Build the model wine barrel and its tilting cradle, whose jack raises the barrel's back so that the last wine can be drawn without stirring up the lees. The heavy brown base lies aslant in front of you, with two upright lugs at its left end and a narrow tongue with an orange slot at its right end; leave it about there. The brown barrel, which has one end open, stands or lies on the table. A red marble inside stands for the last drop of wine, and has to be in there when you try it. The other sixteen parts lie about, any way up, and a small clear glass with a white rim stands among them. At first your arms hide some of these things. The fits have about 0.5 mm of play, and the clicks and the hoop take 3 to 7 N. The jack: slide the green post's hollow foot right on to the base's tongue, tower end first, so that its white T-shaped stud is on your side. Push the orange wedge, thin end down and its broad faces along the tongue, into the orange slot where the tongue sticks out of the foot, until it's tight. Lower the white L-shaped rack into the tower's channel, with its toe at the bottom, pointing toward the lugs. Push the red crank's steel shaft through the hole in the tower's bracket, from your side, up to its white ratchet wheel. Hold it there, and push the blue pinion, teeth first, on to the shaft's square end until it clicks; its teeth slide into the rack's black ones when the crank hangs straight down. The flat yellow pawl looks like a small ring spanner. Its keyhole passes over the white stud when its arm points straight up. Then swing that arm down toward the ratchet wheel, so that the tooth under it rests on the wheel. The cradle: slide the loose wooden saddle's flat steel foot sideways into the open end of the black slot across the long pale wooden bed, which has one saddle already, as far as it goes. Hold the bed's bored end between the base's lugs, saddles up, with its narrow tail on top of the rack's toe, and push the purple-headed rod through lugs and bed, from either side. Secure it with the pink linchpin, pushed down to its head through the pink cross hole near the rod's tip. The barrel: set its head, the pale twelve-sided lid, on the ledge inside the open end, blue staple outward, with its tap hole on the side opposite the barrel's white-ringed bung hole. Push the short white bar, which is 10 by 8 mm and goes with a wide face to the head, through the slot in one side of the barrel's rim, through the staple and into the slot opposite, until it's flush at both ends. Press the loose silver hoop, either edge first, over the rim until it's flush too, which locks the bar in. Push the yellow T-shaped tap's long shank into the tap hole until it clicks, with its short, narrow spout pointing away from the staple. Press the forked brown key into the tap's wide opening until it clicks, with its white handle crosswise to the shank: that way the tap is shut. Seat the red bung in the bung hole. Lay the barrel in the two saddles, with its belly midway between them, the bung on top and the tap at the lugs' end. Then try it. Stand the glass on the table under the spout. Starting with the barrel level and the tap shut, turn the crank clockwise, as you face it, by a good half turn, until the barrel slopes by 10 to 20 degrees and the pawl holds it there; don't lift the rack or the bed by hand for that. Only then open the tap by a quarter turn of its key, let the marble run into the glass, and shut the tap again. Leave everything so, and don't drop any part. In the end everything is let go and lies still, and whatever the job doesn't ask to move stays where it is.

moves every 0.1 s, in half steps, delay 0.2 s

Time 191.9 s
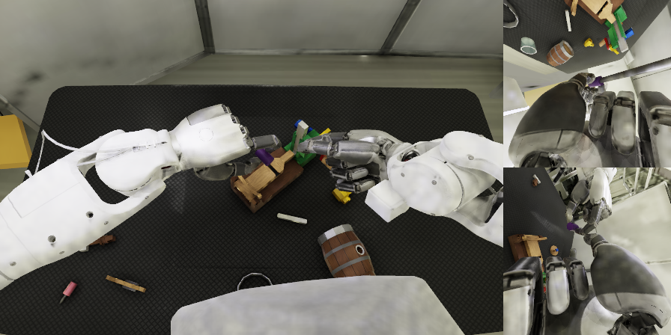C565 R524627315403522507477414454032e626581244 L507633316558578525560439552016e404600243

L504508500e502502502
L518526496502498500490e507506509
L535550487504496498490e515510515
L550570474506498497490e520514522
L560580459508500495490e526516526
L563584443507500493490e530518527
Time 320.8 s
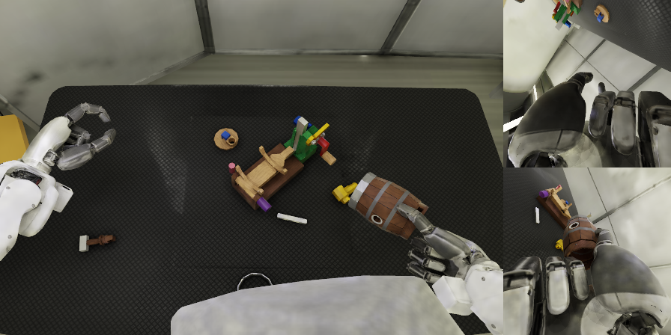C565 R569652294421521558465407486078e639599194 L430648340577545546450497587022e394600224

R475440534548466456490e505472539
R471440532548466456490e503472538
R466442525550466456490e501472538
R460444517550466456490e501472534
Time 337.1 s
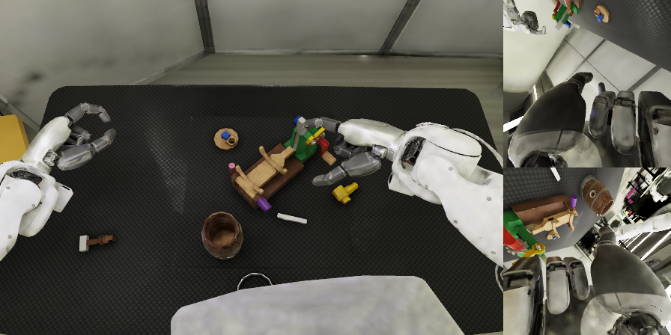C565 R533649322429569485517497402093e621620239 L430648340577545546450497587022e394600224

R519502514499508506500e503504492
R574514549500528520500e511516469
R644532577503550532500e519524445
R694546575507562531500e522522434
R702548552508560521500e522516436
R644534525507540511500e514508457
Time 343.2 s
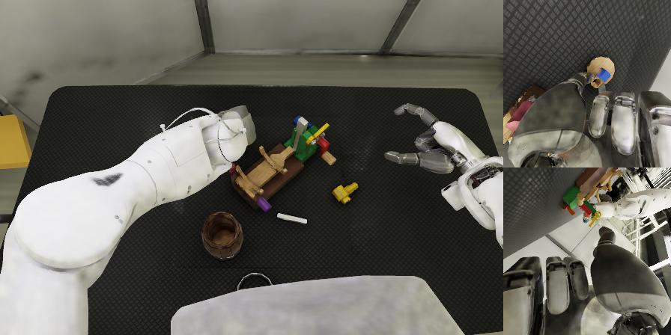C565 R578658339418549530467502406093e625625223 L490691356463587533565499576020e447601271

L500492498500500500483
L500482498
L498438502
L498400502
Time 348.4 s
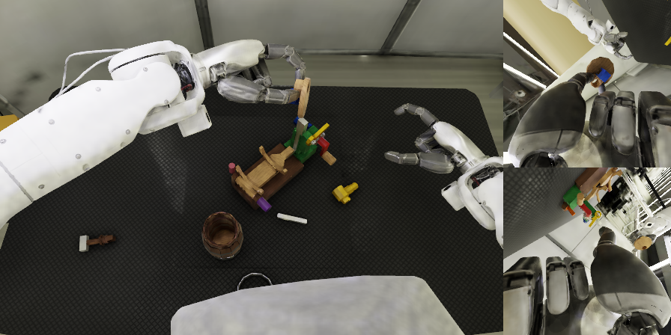C565 R578658339418549530467502406093e625625223 L520606331588538472524515596019e418580259

L512472499482492472490e496516498
L510472503479490468490e496518498
L505470507475488466490e496520496
L501472508473486465490e494522495
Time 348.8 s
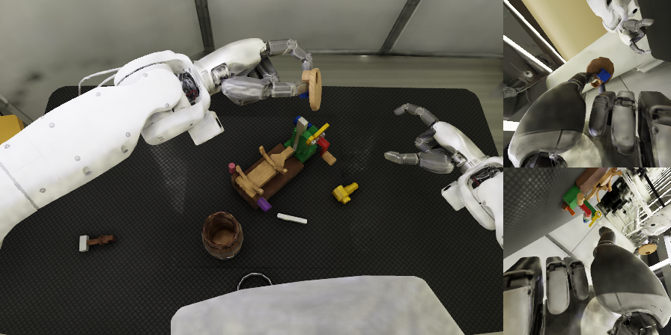C565 R578658339418549530467502406093e625625223 L522601331595517474522522595019e417583259

L497474512469484465490e493522493
L490478517465482463490e495524493
L486486521463480463490e495526493
L482494523461480464490e495526492
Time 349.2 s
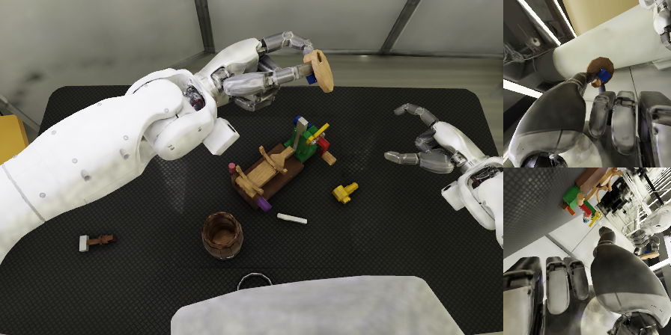C565 R578658339418549530467502406093e625625223 L522595333598490482520535592019e416587258

L478504522457482466490e493526491
L476514522455482466490e493526489
L476526522451480468490e495526490
L474536520448480469490e493526489
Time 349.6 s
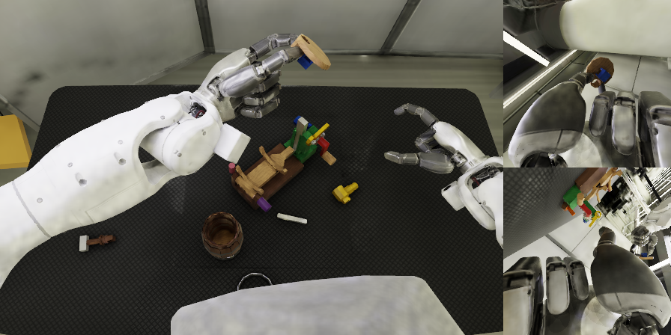C565 R578658339418549530467502406093e625625223 L518594339591459508520559578019e415594256

L475544514448484471490e493526487
L479552508448486475490e493524487
L484560501446486477490e493524487
L487566493446488479490e493524485
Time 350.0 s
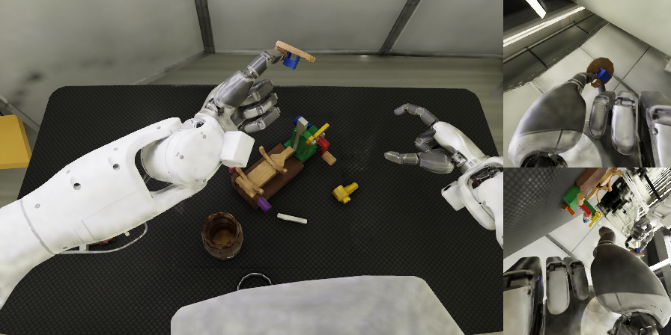C565 R578658339418549530467502406093e625625223 L513602342577448538527580554019e413599254

L489568485448492479490e493522485
L496568476447494481490e493522485
L501568468447496483490e495520486
L503564462451498486490e495518486
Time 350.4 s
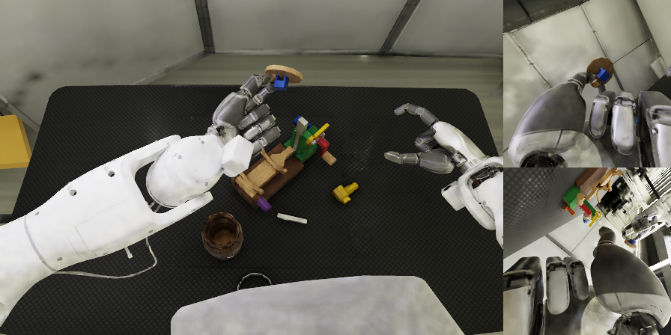C565 R578658339418549530467502406093e625625223 L510616340565458563538590521019e412604251

L506558458453500486490e495518486
L510552455455500486490e495516488
L512546453459502488490e497514488
L512540455465504491490e497512488
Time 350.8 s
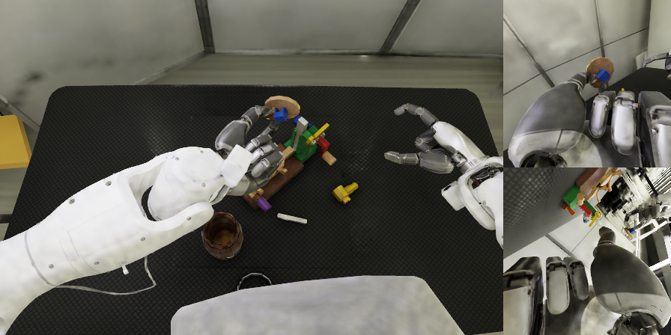C565 R578658339418549530467502406093e625625223 L511628333561475575547588492019e411607248

L512532455469504491490e497510490
L512526459473504492490e497510490
L509520465476504494490e497508492
L509516471480504494490e499506494
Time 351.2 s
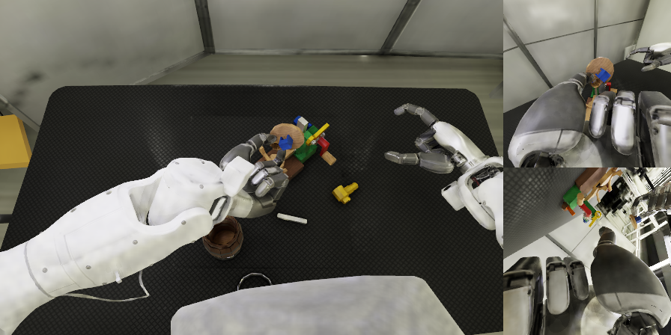C565 R578658339418549530467502406093e625625223 L514637322561493579554577465019e410610246

L506510478488502497490e498504496
L503504486492502497490e498502498
L500502496e500500500
hold
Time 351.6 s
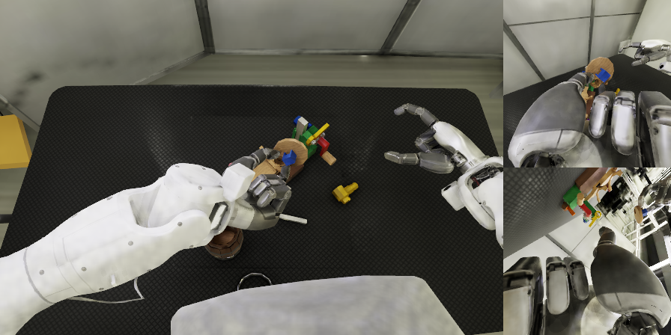C565 R578658339418549530467502406093e625625223 L515640317563500578555570455019e410612244

hold
hold
hold
R500500500500500500460
R500498500500500500460
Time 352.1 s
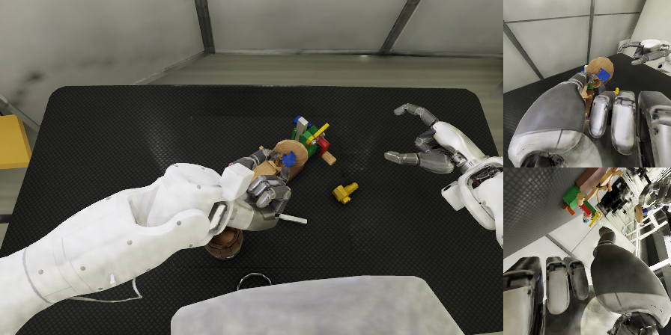C565 R578658339418549530467502406093e625625223 L515641316563501578555569454019e409612244

R500498500500500500465
R500500500500500500485
R500500500500500500493
hold
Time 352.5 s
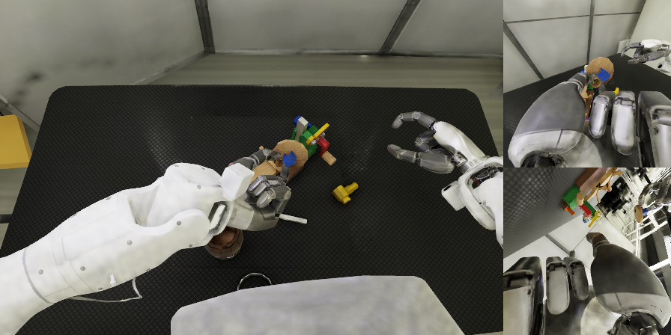C565 R578658339418549530467502406043e625625223 L515641316563501578555569454019e409612244

hold
R490490499502496496500e502496504
R462460499513486485500e507482513
R430426496527474472500e512466521
R409400484540464461500e518452524
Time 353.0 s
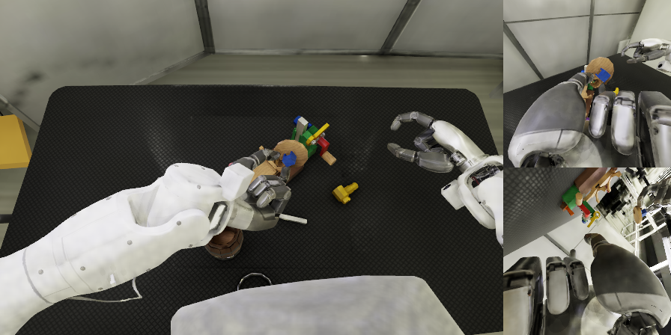C565 R576656338419551528470505405035e626624224 L515641316563501577555569454019e409612244

R397388465548460454500e520442522
R396390447553458450500e523434516
R406400429555460451500e523432508
R419414421554462455500e522434500
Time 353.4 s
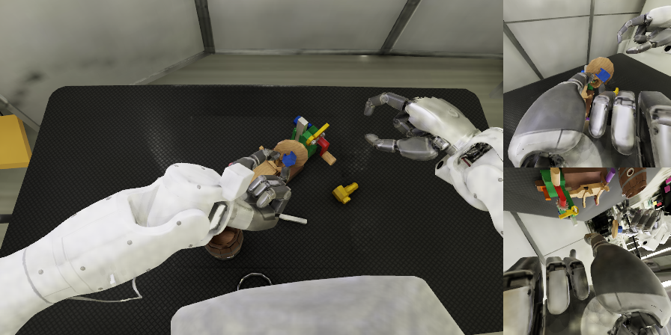C565 R558638334427564525498534406035e629615228 L515641316563501577555569454019e409612244

R433434418550466460500e519442494
R448450425543472468500e515454487
R465464441532478477500e511466487
R481480464519488488500e507480491
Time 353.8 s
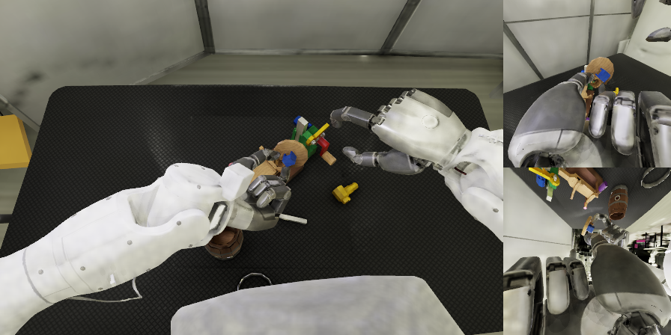C565 R540621318443575534539561431035e633602229 L515641316563501577555569454019e409612244

R493494485508496497500e503492494
hold
hold
hold
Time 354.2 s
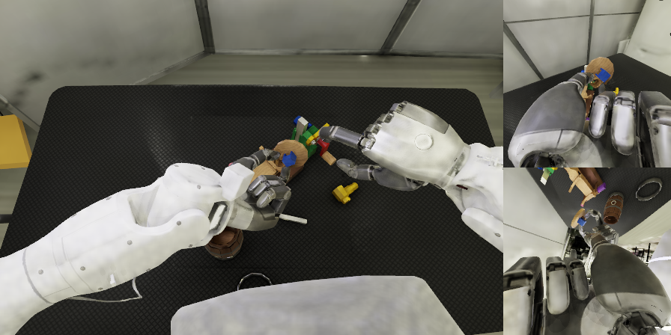C565 R535616309447575540552566445035e635597227 L515641316563501577555569454019e409612244

hold
R487516507502498498500e495502514
R459556512511494493500e482508541
R435582510517488491500e471510558
R444568501513488493500e474508550
R474530498504494496500e488502521
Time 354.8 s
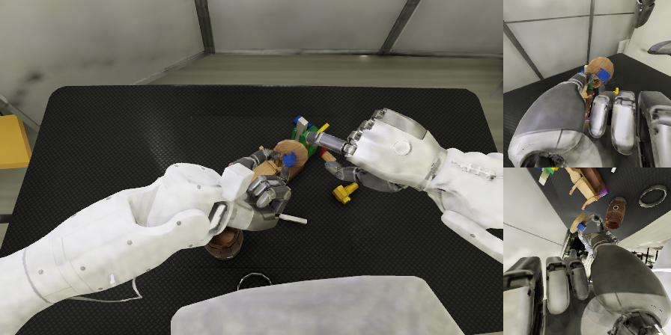C565 R529624311449574543556567451035e633598231 L515641316563501577555569454019e409612244

R494506499
hold
hold
hold
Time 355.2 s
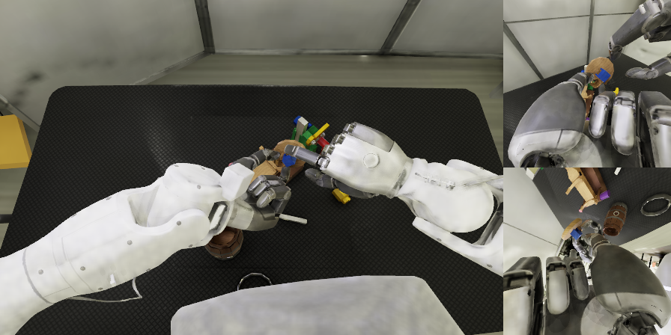C565 R524630311449574544559567455035e630599237 L515641316563501577555569454019e409612244

R496506504
R492510505500498500500
R492512505
R494508503500496500500
R493508505
R493508505
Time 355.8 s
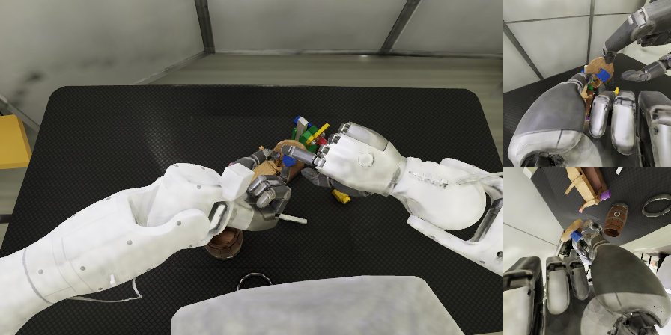C565 R523632312448574543560567456035e629599239 L515641316563501577555569454019e409612244

R494510503
R493508505500498500500
R493506505
R496504502
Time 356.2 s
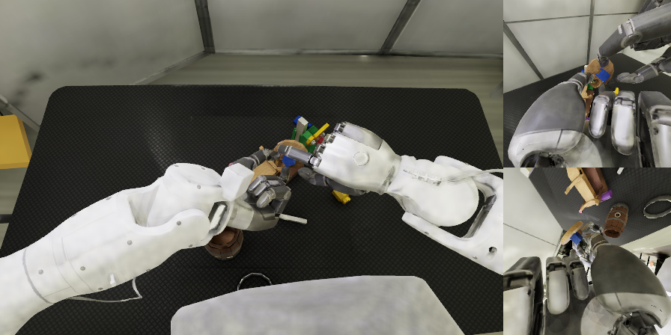C565 R522633313448574542560567457035e628600240 L515641316563501577555569454019e409612244

R498506500498500500493
R496506502500500500493
R496506504
R496506504
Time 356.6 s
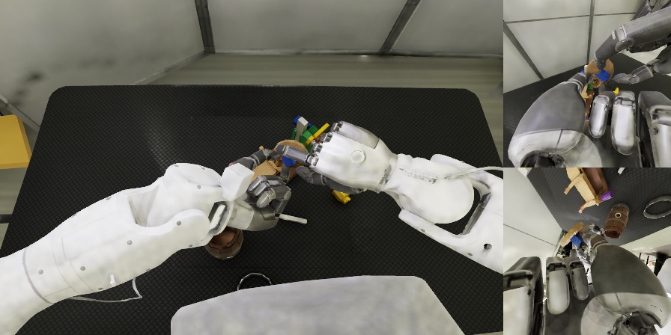C565 R521634314447574542560567457030e627601241 L515641316563501577555569454019e409612244

R496506502
R496504500
R496504502
R496506504
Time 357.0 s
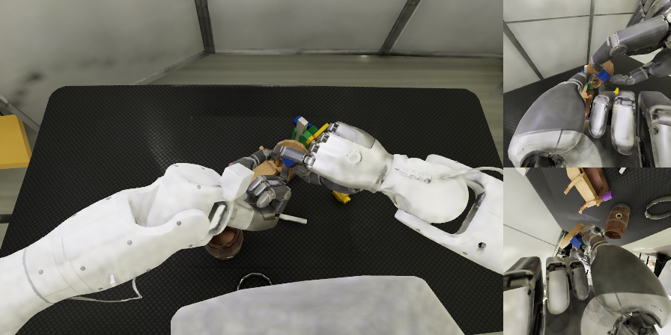C565 R520636314447574542560567457028e626601242 L515641316563501577555569454019e409612244

R498506502e497492508
R498502500500500500492e499490506
R498498500500500500492
R496500500500500500490
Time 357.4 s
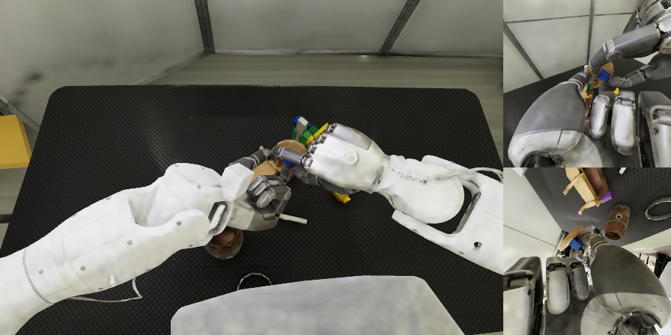C565 R519637314447574542560567457026e626601243 L515641316563501577555569454019e409611244

R496502500500500500493
R498502500500500500486
R500502498500500500489
R502502498500500500489
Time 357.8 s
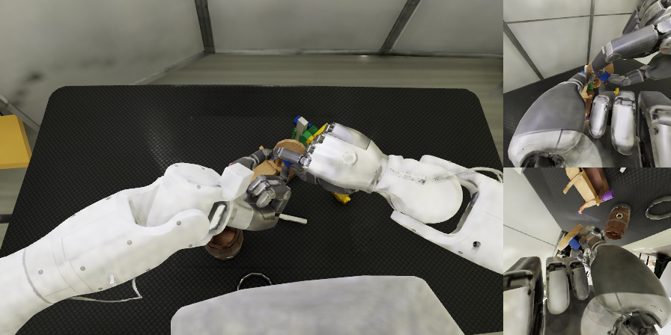C565 R519637314447574542560567457014e625600243 L515640316563501578556569454019e409611244

R500502498500500500489
R500502500
hold
L502500498500500500514
L502500498500500500508
L502498498500500500515
L500498498500500500508
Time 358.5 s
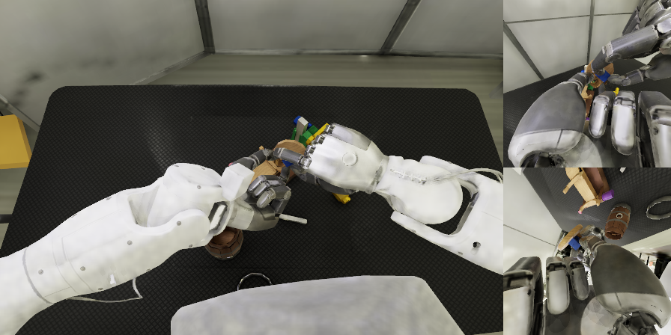C565 R519637314447574542560567457014e626600243 L516641316563501577555569454021e409611244

L500496496502500502505
L498496496
L491498489
L485498483
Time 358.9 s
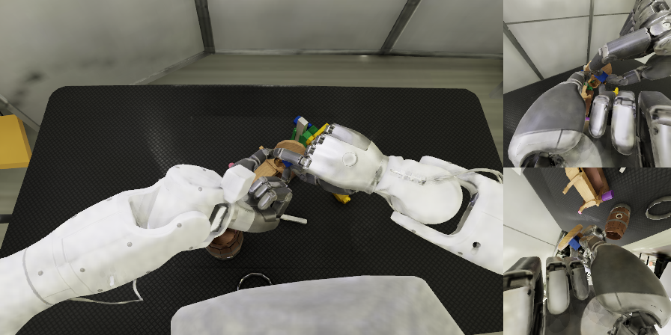C565 R519637314447574542560567457014e626600243 L516640315563501577555570454030e409611244

L482498480500498500507e481480486
L482498480500498500507e479480484
L482498480
L482500480
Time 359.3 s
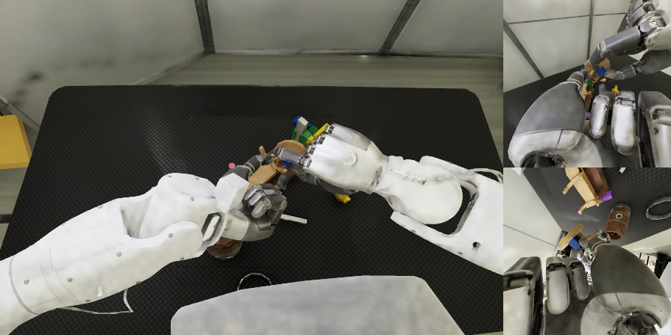C565 R519637314447574542560567457014e626600243 L513640312563501577555570454034e406609242

L489500491
L498452498
L500406500
L498436502
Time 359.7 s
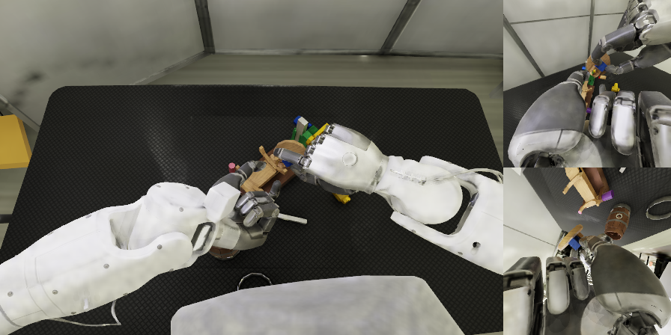C565 R519637314447574542560567457014e626600243 L510638309563501578555570454036e403607239

L500484502
hold
hold
hold
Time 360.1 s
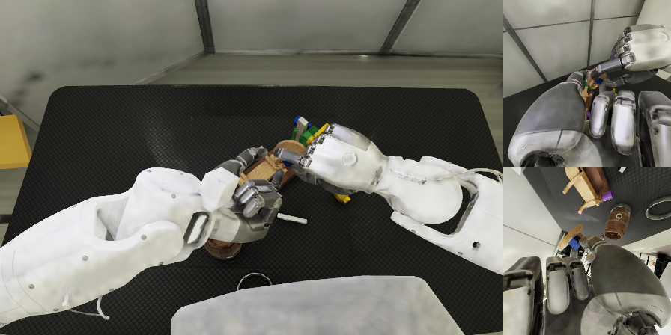C565 R519637314447574542560567457014e626600243 L510628309563501578555570455036e402603238

hold
L482500480e484496475
L451500443e456482430
L445502437e455476422
L473502469e477486460
L495502493
hold
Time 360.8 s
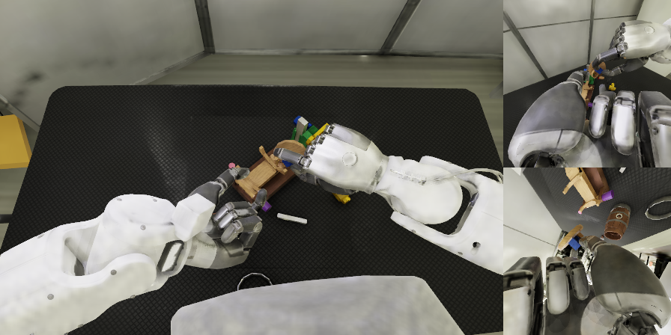C565 R519637314447574542560567457014e626600243 L503628300563501578555570455036e396601229

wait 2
L498500504e500500500
L495500510502498500500e500500500
L491502515506498503500e500500500
L484504525511496507500e500500500
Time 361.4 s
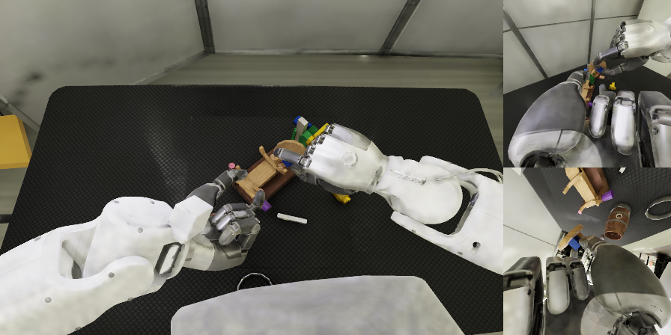C565 R519637314447574542560567457014e626600243 L502628300563501578555570455036e396601228

L479504532513494509500e500500502
L475504538517492510500e502500502
L470504544521492512500e502500502
L466506549523490516500e502502502
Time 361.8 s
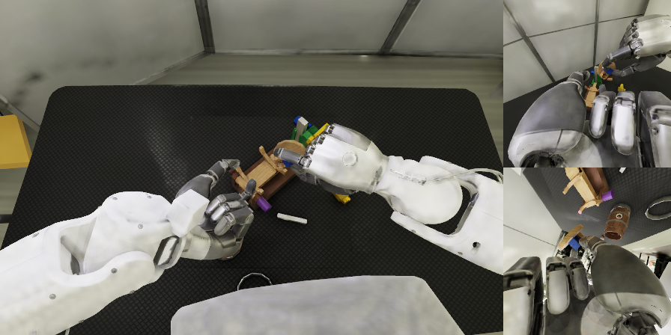C565 R519637314447574542560567457014e626600243 L499629304560498580553576462036e396601228

L461504551525490516500e502502504
L459502553526492518500e502500502
L455500554528492521500e502500504
L455498554530492523500e502502504
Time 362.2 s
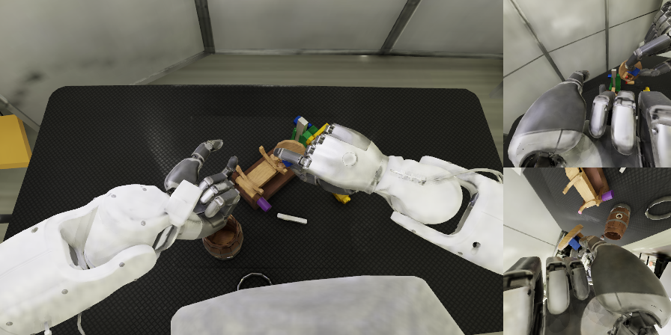C565 R519637314447574542560567457014e626600243 L490630316555489583544588482036e396601229

L453498554530492525500e504502504
L451496552532492527500e502502504
L452492548534494529500e502500504
L454492544535496531500e502500504
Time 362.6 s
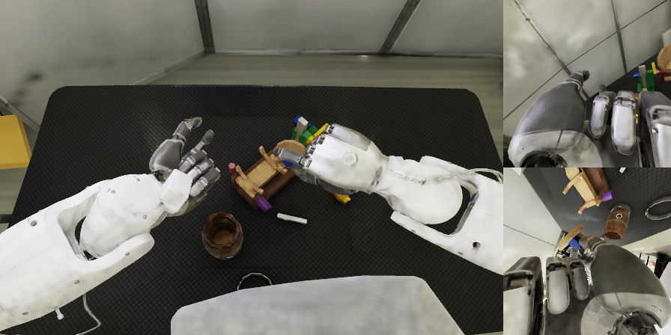C565 R519637314447574542560567457014e626600243 L480629328553480583528596505036e397601230

L456492542535496533500e503502506
L461492537535498533500e503502506
L465492533535500535500e503502506
L467494527533502539500e503502506
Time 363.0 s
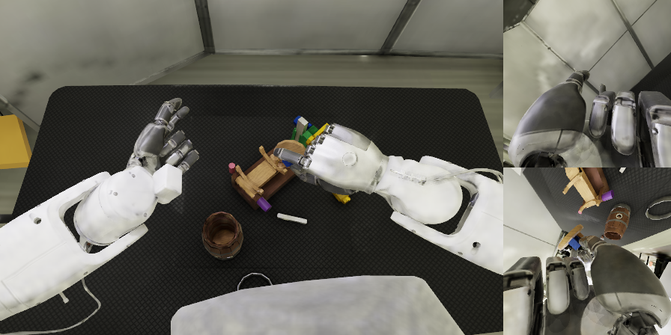C565 R519637314447574542560567457014e626600243 L470628337556472578504595532036e397601231

L474498524533504539500e502500504
L478502518531506539500e503500506
L483504515529508541500e502500504
L485508511528510543500e502500504
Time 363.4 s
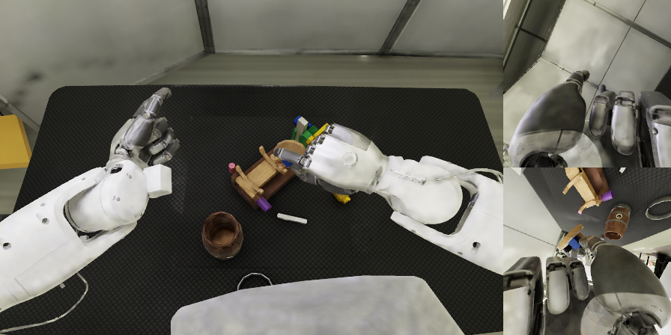C565 R519637314447574542560567457014e626600243 L463627343566471569479581555036e398602232

L489514507526512544500e502502504
L492520503524512544500e502502504
L494526501520514542500e502500504
L494528497518514542500e502500504
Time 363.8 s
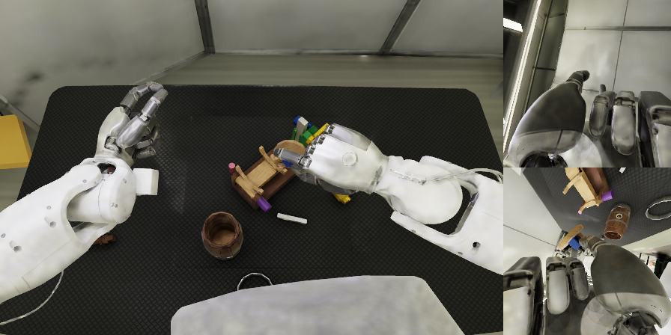C565 R519637314447574542560567457014e626600243 L460629345579482558461557572036e398602233

L494534495516514542500e502500504
L494538495515516539500e503500506
L495540493513516539500e503500506
L493542491511514539500e502500504
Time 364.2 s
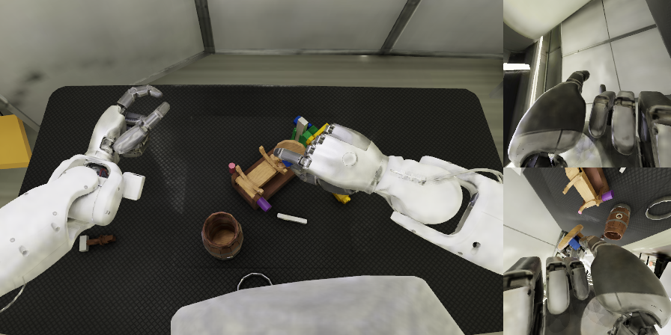C565 R519637314447574542560567457014e626600243 L459636345588502547455533583036e399602234

L491544491509514537500e502502504
L489544491507514533500e504502504
L489542491505514531500e502500504
L489540491506512529500e502500504
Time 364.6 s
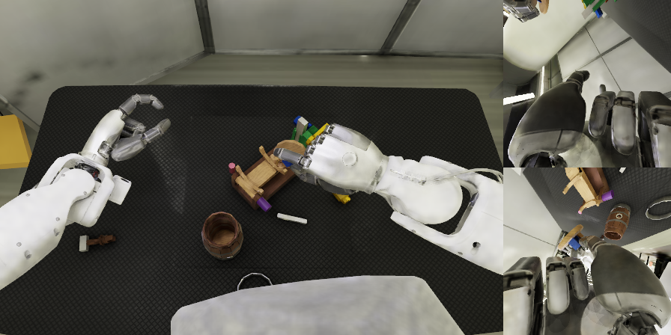C565 R519637314447574542560567457013e626600243 L457644343589521539457515589036e399602234

L489536491504510524500e502500502
L489532491502510522500e502500502
L489526493502508518500e502500502
L490522495503506514500e502500502
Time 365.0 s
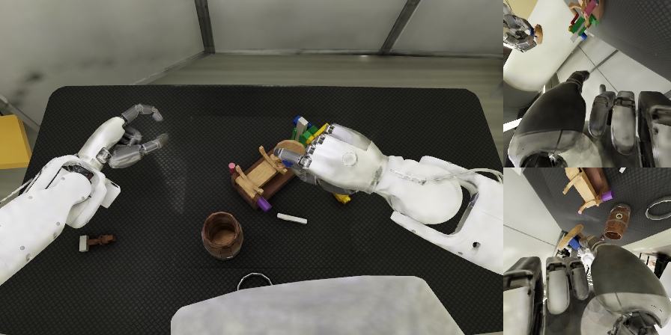C565 R519637314447574542560567457013e626600243 L455654341586541532464502593036e400602235

L494516497501504510500e502500502
L498508498499502506500e500500500
Le500500500
hold
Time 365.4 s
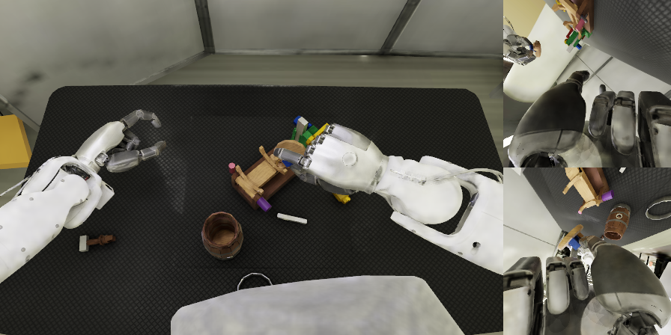C565 R519637314447574542560567457013e626600243 L453658340583548529468498595036e400602236

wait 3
R494502497496500502490e498504502
R477512492483504509490e489518507
R455526482468508517490e481540510
R440536473454512526490e471560511
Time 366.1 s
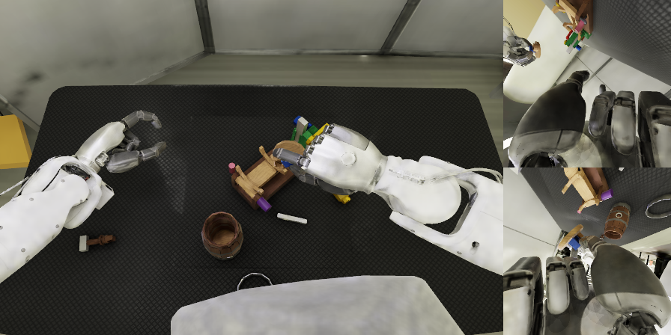C565 R517637314446574540559567454013e625602244 L453658340582549529468498595036e400602236

R429544464441514531490e463574507
R426548453433516532490e458584498
R426550447427514532490e455590486
R431546444425512530490e452588478
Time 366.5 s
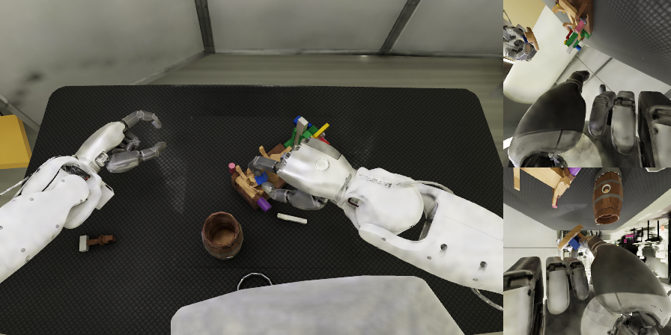C565 R506644309436574521544557431013e619612245 L453658340582549529468498595036e400602236

R439540442429512528490e455580468
R450532447440510525490e461568464
R465522459454506518490e471550469
R480512476473502510490e482528480
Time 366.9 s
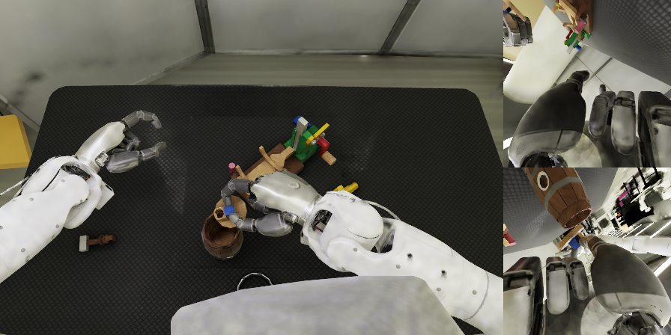C565 R491654296420559488525515404013e609632241 L453658340582549529468498595036e400602236

R493504491490500503490e493510493
hold
hold
hold
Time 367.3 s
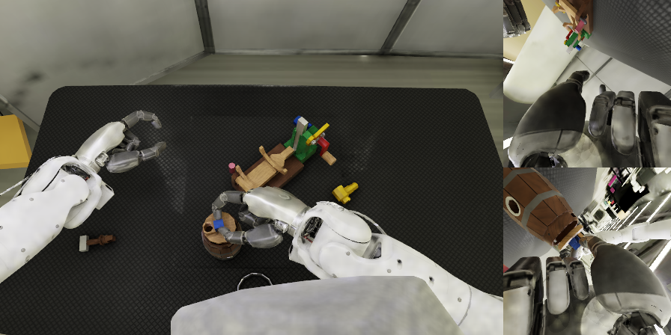C565 R487656292416551480523500403013e606638237 L453658340582549529468498595036e400602236

hold
R502502500
R502506500
R500508500
R500506502500502502490
R500506500
R500508500
